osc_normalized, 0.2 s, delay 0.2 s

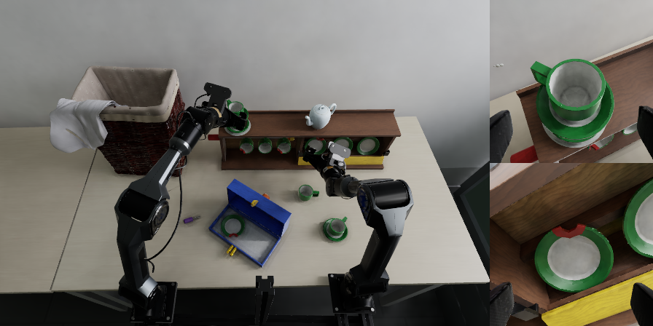R 457 -266 110, 89 1 -46, -22 -87 -44, 90. L 501 50 298, 70 -34 -63, -43 -90 1, 97. Camera -158 4 998, 55 0 -83, -3 -100 -3

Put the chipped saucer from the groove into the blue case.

[0.086, 0.007, -0.046, -0.001, -0.016, 0.001, -0.81, 0.000, 0.000, 0.000, 0.000, 0.000, 0.000, -0.95]
